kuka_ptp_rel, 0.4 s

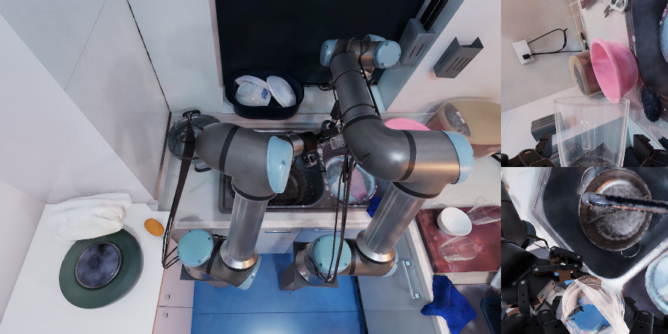R joints -89 -110 -75 -122 105 -228, 459 -269 215, -59 25 -76, 49 -64 -59, 69. L joints -108 -116 -128 51 44 -61, 431 -272 207, 42 -90 -15, 25 28 -93, 88. Camera -168 42 1004, 48 1 -87, 4 -100 1

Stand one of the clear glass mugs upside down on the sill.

R: PTP_REL {A1 -2.88, A2 1.50, A3 -1.68, A4 10.07, A5 0.11, A6 9.39}
R: GRIP(29.1)
L: PTP_REL {A1 0.57, A2 -0.25, A3 -4.92, A4 0.60, A5 -3.87, A6 8.81}
